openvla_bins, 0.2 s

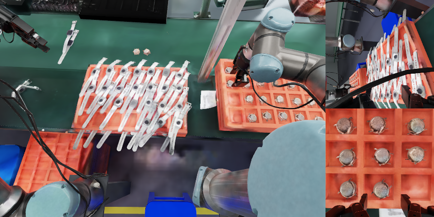R 312 -130 735, 0 35 94, -5 94 -35, 60. L -454 -241 642, 78 55 31, -45 13 89, 53. Camera 755, 0 -39 -92

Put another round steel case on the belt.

128 128 128 128 128 128 175 128 128 128 128 128 128 152
